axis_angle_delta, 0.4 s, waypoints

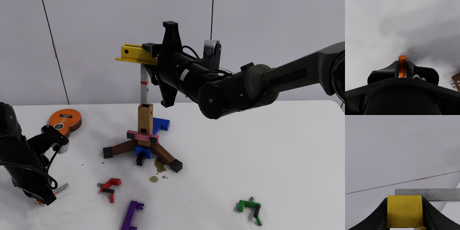R 466 -9 259, 85 50 -12, -17 5 -98, 27. L 319 221 24, 9 -14 -99, 78 62 -2, 11. Camera -181 -3 618, 78 -6 -62, -8 -100 0

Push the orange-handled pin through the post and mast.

right rotation: -0.86 0.05 -0.50 0.1; gripper: 0.0
left position: 7.4 -1.3 3.3; rotation: 0.25 -0.81 -0.53 33.7; gripper: 0.0
